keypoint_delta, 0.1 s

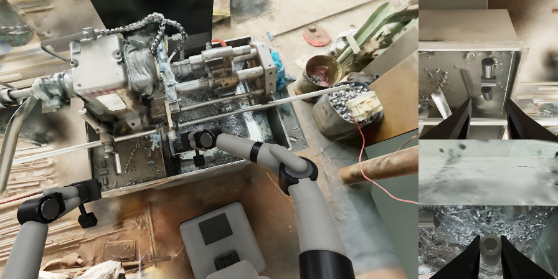R -66 905 268, -8 94 33, -97 0 -23, 20. L -402 777 53, -7 96 27, -97 -1 -24, 35. Camera 986, 0 96 28, 100 0 0

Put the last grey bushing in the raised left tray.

R502486498482501494521501504 L500500500495500499504500501
